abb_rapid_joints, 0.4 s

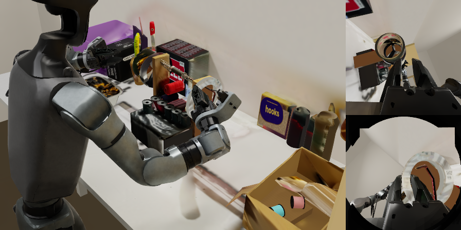R joints -45 -19 -14 22 53 51 65, 344 -54 213, 37 88 32, 65 0 -76, 19. L joints -33 67 6 52 -74 71 -85, 290 276 206, 67 -71 22, -33 -1 94, 21. Camera -225 -757 708, 48 69 -53, 82 -57 0
T_ROB_R: MoveAbsJ [-45.4,-19.3,-13.7,22.3,53.3,51.5,64.7], vmax, fine, tool0;
T_ROB_R: g_MoveTo 18.6;
T_ROB_L: MoveAbsJ [-33.3,66.9,5.9,52.3,-73.8,71.3,-85.3], vmax, fine, tool0;
T_ROB_L: g_MoveTo 21.2;

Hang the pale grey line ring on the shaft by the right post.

T_ROB_R: MoveAbsJ [-47.7,-19.1,-12.1,27.1,51.2,49.2,66.8], vmax, fine, tool0;
T_ROB_R: g_MoveTo 0.0;
T_ROB_L: g_MoveTo 22.1;
